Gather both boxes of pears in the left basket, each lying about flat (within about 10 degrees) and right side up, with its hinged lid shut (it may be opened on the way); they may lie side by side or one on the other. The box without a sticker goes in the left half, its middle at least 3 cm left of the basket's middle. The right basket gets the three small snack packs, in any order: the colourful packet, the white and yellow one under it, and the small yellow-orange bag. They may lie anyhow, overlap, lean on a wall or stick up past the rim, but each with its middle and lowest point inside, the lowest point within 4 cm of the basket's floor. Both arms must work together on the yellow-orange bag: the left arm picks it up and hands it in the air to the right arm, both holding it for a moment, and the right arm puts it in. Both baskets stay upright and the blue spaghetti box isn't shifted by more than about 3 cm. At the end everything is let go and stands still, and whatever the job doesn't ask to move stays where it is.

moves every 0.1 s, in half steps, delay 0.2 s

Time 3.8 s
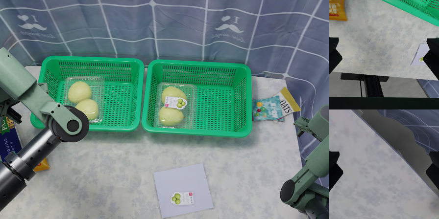C565 R610770347502600504569501427077e585747306 L417730359531594488592474530077e444692335

L490530587529558515500e484542497
L502532590529564515500e482546495
L516536591529568515500e482550491
L534540589527572515500e481552489
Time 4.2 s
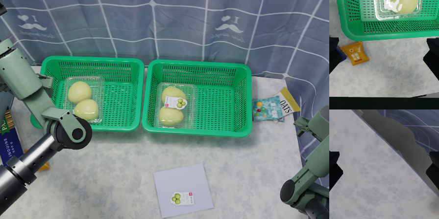C565 R610770347502600504569501427077e585747306 L414736376518598499597482486077e441700334

L551546576523574511500e479550487
L565554563518574509500e479550487
L576560549514572507500e479548485
L586566532508568504500e479544485
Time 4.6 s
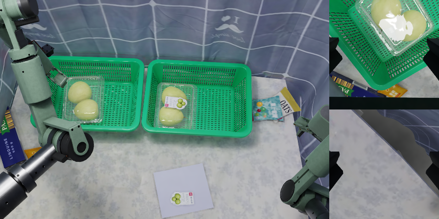C565 R610770347502600504569501427077e585747306 L422744394512599511576498435077e436710332

L587572514504564500500e481540485
L582572498502560498500e483538483
L577570487500552498500e485536483
L567562481500542496500e487530485
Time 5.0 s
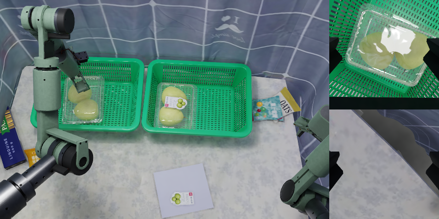C565 R610770347502600504569501427077e585747306 L441758400515598510533505406077e432719329

L555554480498534496500e489524486
L539542480498524496500e492516490
L523522487498514498500e496510494
L510510494e498502498
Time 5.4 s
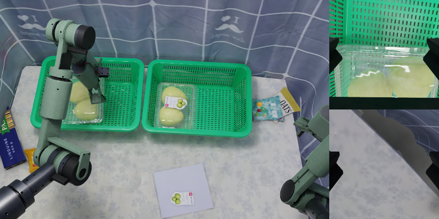C565 R610770347502600504569501427077e585747306 L454771396520598504503504400077e430725326

L502502500
hold
hold
hold
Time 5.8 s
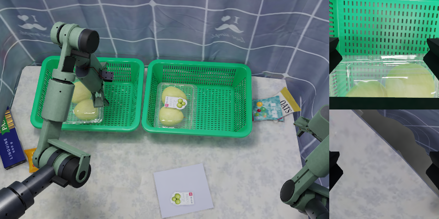C565 R610770347502600504569501427077e585747306 L456773395520598503499503400077e429726325

hold
R494496502 L502510500
R488490505500498500500 L502524500502498498500
R488488505 L500526500
R486486507502492498500 L498528498e472518499
R482484511504484498500e472490509 L500528500e466518504
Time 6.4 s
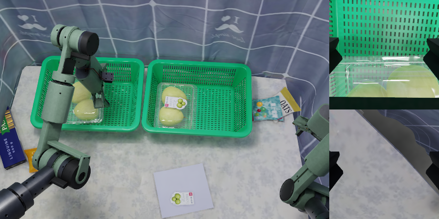C565 R608768348502600504569501428077e584746307 L456776396521598503499504400077e428727325

R488488509504488500500e468488507 L500520498
R486486509504488500500 L490510498
R487482513504480498500 L480506499500502500500
R489484513504482498500 L482508497e464510508
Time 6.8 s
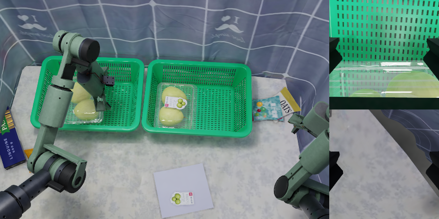C565 R605766349503600506575502434077e580744308 L456780395521598504499504400077e424731324

R489484513506482498500e482492507 L480504499498502500500e458510510
R487482515506478496500e478488509 L472502497
R487484515504482498500 L474500497500504500500
R489484515506480498500 L478502497
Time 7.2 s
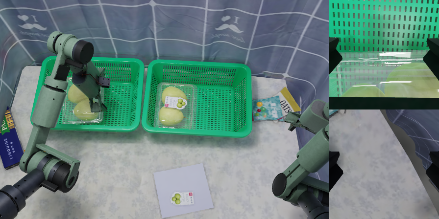C565 R603762352503599510585503447077e579743310 L452781395522598503498503400077e418732325

R489482517506476498500 L478502499e464508506
R491484512504480498500 L482500499500502500500e462506508
R479468525506478496500e477476519 L498482498
R466452540508472496500e467462531 L512462499
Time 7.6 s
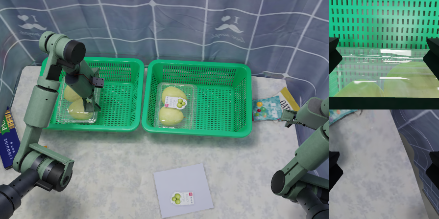C565 R600759355503599514592503461077e577741312 L448781395522597503496504400077e414733326

R454440548508472498500 L524432499
R452434552508472498500 L530406499
R454434552508472496500 L544398500502502500460e516444535
R456438548506472496500 L550404500500500500460e516440535
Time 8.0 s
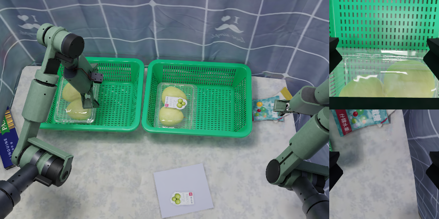C565 R593748364502598520598502480077e573734318 L449771394521598502496503400077e415729330

R473464527504484498500 L530444499500502500462
R492490508e486488505 L508484502502502500481
Re490496500
hold
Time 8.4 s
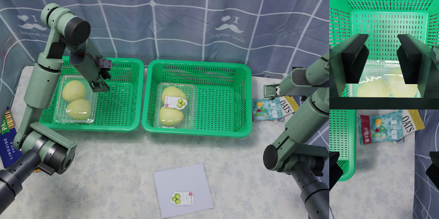C565 R585738371501597524600500496077e571726324 L457755395522598503495504400028e418720335

hold
hold
R498500504e500498502
R489502515498496498500e498496502
R475506531498490496500e494494504
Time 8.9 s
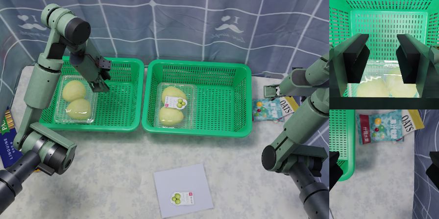C565 R585739371501597524600500496077e570726324 L457756394522598503495504400028e418720335

R460510544498486496500e490492502
R444516551496482498500e488490505
R428522555494480498500e486488505
R415530558494480498500e486486505
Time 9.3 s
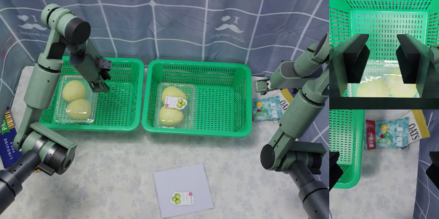C565 R579741379501598522600498503077e569725324 L457756394522598503495504400028e418720335

R402538552494480500500e484488505
R394546543492482502500e484486505
R389554531490484504500e484486505
R389560519488486507500e484486505
